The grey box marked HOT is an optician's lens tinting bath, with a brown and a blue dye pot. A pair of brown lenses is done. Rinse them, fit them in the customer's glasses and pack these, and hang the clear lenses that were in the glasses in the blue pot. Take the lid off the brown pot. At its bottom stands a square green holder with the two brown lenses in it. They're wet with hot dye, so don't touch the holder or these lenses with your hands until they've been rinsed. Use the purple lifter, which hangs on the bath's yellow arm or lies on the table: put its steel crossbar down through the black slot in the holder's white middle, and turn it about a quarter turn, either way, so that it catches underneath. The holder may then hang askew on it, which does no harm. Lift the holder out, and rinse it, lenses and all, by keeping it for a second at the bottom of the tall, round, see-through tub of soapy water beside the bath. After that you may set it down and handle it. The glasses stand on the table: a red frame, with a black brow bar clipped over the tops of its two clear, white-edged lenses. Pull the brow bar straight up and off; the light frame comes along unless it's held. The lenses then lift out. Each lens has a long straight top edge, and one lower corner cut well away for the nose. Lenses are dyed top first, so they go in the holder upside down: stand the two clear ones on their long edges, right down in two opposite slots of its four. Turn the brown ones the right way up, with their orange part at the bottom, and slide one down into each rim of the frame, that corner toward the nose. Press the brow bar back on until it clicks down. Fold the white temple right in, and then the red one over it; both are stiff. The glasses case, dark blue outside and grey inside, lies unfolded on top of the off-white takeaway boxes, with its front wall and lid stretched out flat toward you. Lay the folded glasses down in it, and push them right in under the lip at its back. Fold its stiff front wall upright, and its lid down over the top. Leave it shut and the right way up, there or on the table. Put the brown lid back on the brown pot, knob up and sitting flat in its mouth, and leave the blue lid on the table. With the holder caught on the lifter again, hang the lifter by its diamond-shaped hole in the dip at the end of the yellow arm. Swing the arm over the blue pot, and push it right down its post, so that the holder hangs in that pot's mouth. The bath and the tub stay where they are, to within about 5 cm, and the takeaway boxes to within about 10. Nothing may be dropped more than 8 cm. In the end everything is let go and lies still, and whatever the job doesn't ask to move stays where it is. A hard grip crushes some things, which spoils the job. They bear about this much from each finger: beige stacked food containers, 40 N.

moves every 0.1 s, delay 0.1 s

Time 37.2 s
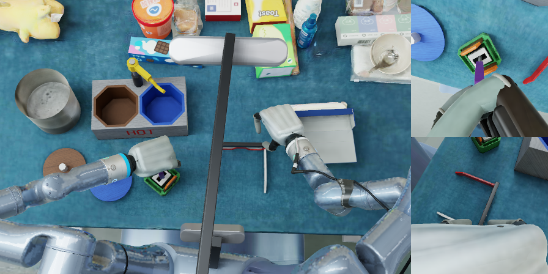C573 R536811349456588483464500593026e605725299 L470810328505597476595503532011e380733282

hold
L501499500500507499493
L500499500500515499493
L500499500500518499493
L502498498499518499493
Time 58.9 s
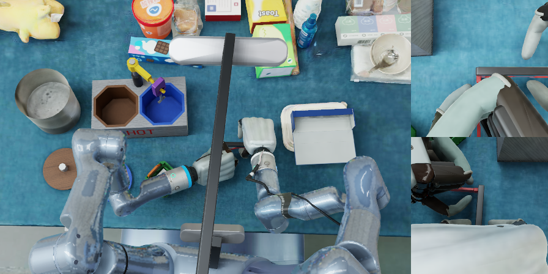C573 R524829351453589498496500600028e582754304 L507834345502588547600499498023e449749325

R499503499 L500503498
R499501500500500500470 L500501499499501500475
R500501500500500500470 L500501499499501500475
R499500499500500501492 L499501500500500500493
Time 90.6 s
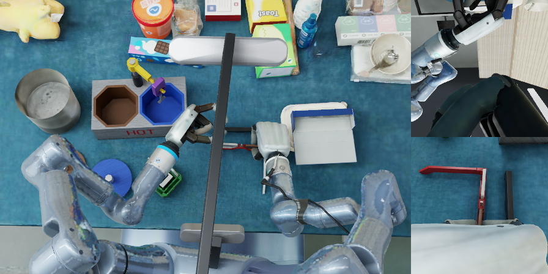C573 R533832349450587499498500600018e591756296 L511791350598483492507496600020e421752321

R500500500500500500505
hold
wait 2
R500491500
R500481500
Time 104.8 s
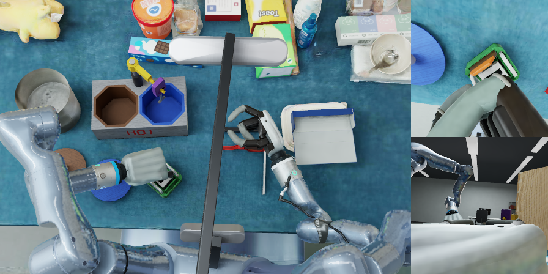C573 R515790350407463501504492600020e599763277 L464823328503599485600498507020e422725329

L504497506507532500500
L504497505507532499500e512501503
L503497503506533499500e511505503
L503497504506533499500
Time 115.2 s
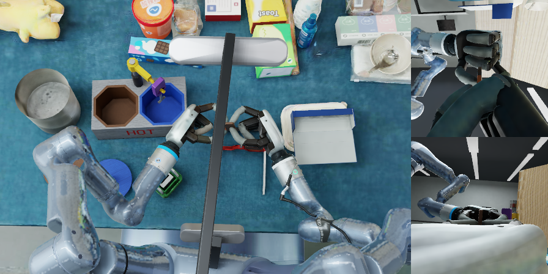C573 R516790350407464500503493600004e601760278 L511791350598482492507497600020e429748325

R515509499500501485499
R503518498500500473499
R497520499497500472499
R497521500497501472499
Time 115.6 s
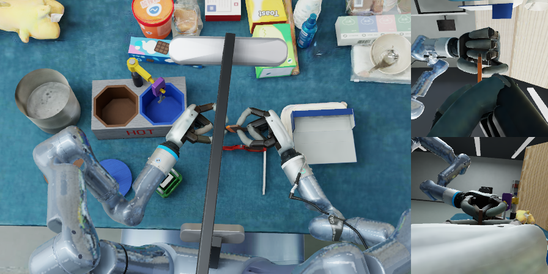C573 R519796350400497501501491600004e606755278 L511791350598482492507497600020e429748325

R495522499497501472499
R494521499497500473499
R494520499498501473499
R494521499498501472499
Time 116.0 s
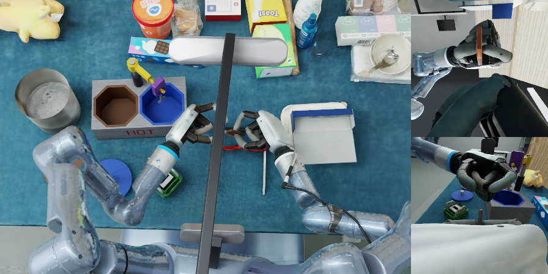C573 R518806350409541501499494600004e603752285 L511791350598482492507497600020e429748325

R492522498498501473499
R492522498498501472499
R491522498499501471499
R490522498499501472499
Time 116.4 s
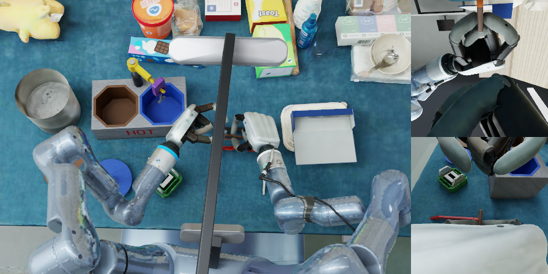C573 R517816350435576501498497600004e590755297 L511791350598482492507497600020e429748325

R493523498499501483499
R494523497499500495499
R499520498
R498513498
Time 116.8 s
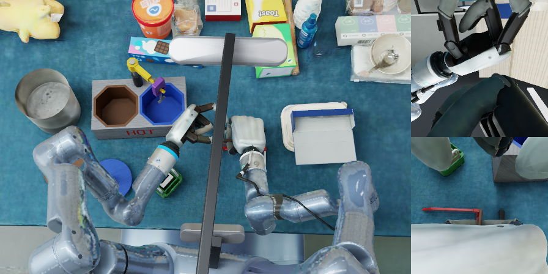C573 R515824350447585500499499600004e579758302 L511791350598482492507497600020e429748325

R499506498
R499503498
R498501499
R498501499
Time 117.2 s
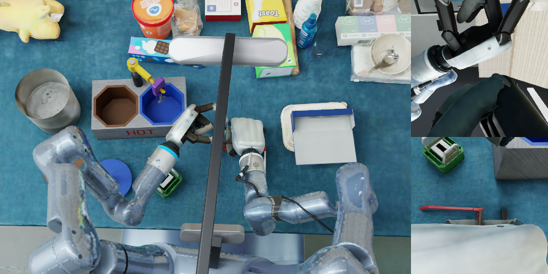C573 R515826350447585500498499600004e578759301 L511791350598482492507497600020e429748325

R498500499
R499500499
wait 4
R500504499
R500509499
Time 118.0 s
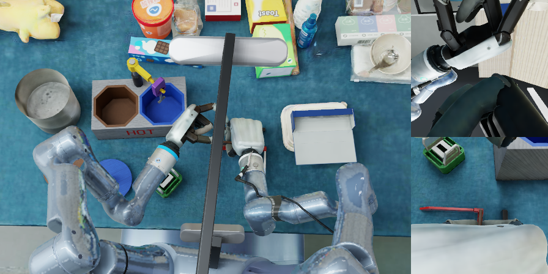C573 R515826350447585500498499600004e578759301 L511791350598482492507497600020e429748325

R500511499
R500509499
R500505499
R500504499e495497505
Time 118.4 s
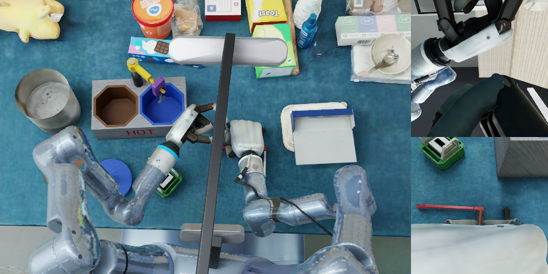C573 R515830350447585500498499600004e577760301 L511791350598482492507497600020e429748325

R499505500e494497506
R501507501
R501507501
R500506500
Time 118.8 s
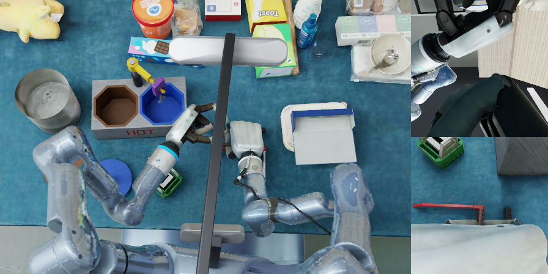C573 R515832350447585500498499600004e576760302 L511791350598482492507497600020e429748325

R500503500
hold
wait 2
R500500500500500500526
R500500500500500500526
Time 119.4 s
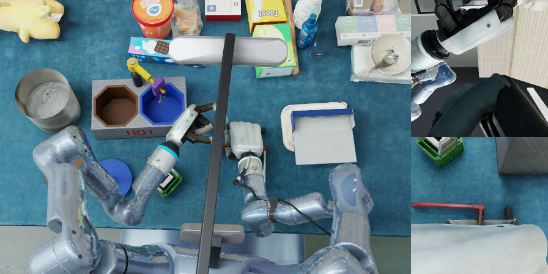C573 R515832350447585500498499600008e576760301 L511791350598482492507497600020e429748325

R500500500500500500515
hold
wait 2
R500491500
R500482500
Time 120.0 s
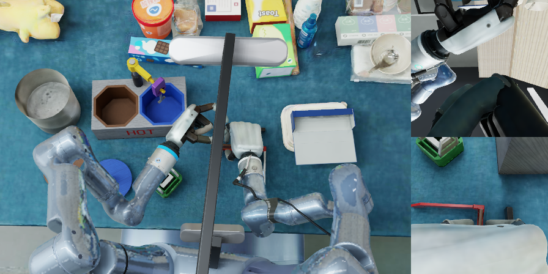C573 R515832349447585499498499600019e576759302 L511791350598482492507497600020e429748325

R505479507
R509481512500500498500
R517488524500499496507
R521494533500498495507
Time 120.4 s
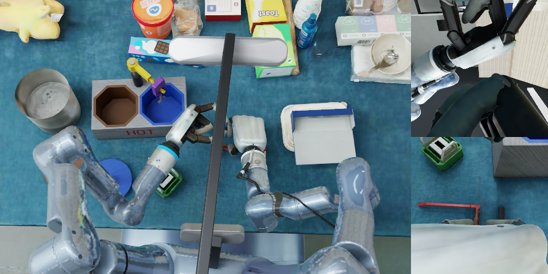C573 R518825354449586499496499600021e579755304 L511791350598482492507497600020e429748325

R521498529500499495506
R514498520
R506499509
R503499504
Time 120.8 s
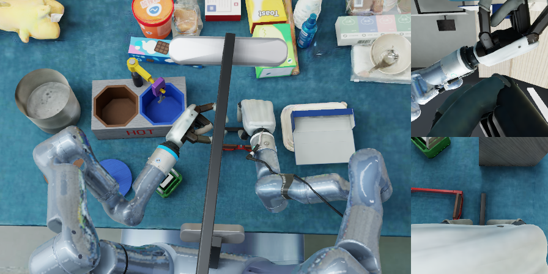C573 R524824362453588498495500600023e583749307 L511791350598482492507497600020e429748325

hold
hold
hold
R499507500500498500500 L498502501501502507500
R498514500 L497504502501504514500
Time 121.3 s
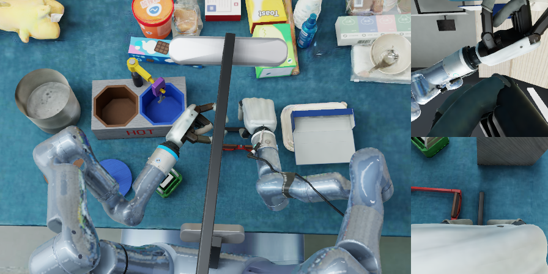C573 R524825363453588498495500600024e583749306 L511791350599486491508496600020e429745326

R499517499 L495506504502505521506
R498516498 L494508503502506525506
R499516499 L493507504502506527507
R498516498 L493507505502506527506
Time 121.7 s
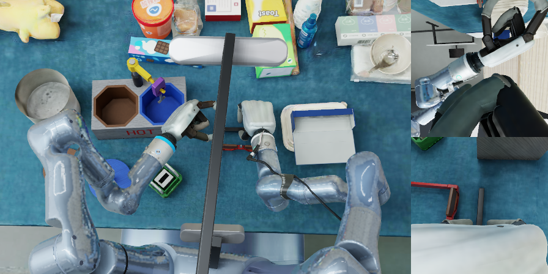C573 R524831363453588498494500600024e582752305 L508795351597520483518497598024e431732330

R499515499 L496504504501505520506
R498515498 L498502502500503513500
R499510499 L500501500500502506500e502491500
R499504498 Le498499500
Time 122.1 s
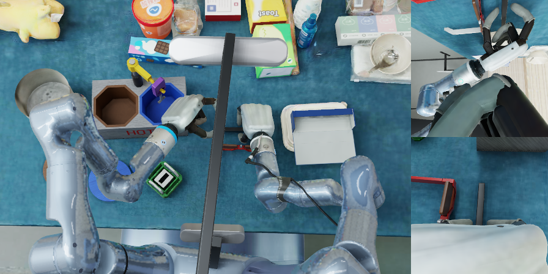C573 R524837363453588497494500600024e580755304 L507796353589540479523499597026e435720332

R499500499500499500473
R499500499500499500473
R499500500500499499492
R499500500501499499494
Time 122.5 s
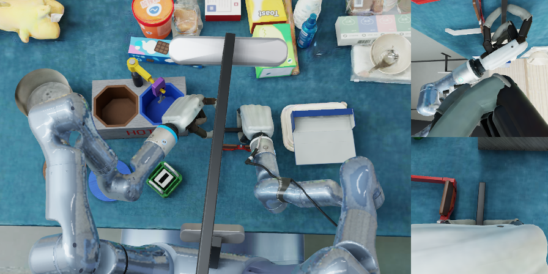C573 R524837362453588497493500600010e580755304 L507796352589540479523499597026e435720332

R500500500500500500494
R500500500500500500494
hold
hold
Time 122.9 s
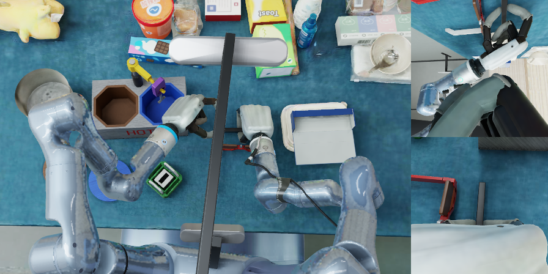C573 R524837362453588497493500600010e580754304 L507796352589540479523499597026e436719332

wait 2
R500485500 L499505504501500507500
R500470499 L498510508503501515500
R502465496 L500511509503501517500
R502468490 L500511509503501517500
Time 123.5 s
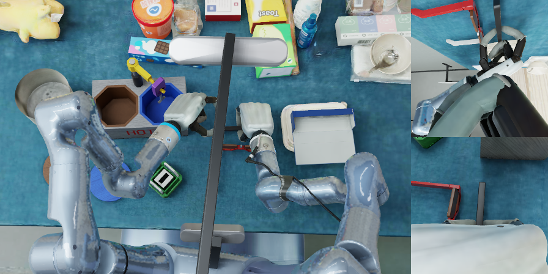C573 R523828361454588497492500600010e582752305 L506799355581555480524499597026e441716332

R502482479500503500494 L500512508502501517500
R502494474500504500494 L500511506502501515500
R501502476499503500494 L501508503501500510500
R501507484500502500494 L500508504501500511500
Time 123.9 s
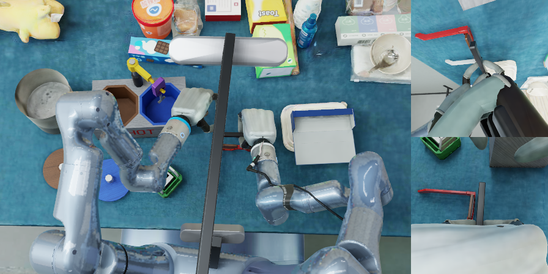C573 R523823353453588498496500600010e583752305 L506803358568571482525501597026e451711331

R501510488 L500510505502501514500
R501510490500502500494 L501507504501501510500
R501505496 L501504500500501504500
hold
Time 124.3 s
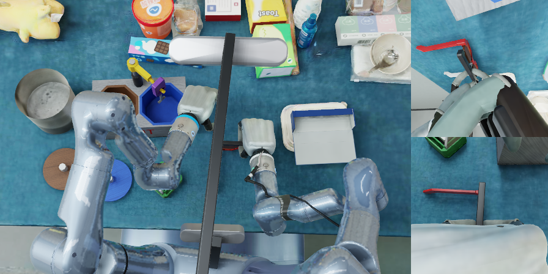C573 R523826349453588500498499600010e582755303 L506806360557580483526502596026e457710330

R501504500
R501507500
R500509499
R500508499
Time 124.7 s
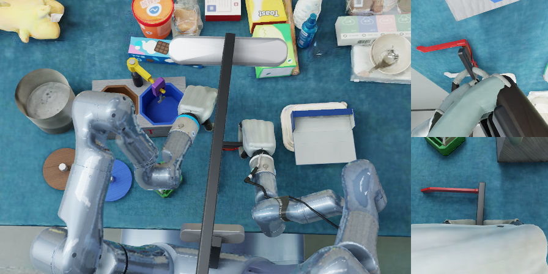C573 R524828349453588500498499600010e581756302 L506806360557580483526502596026e457710330

R500507499
R500506500
R500507500
R500507499
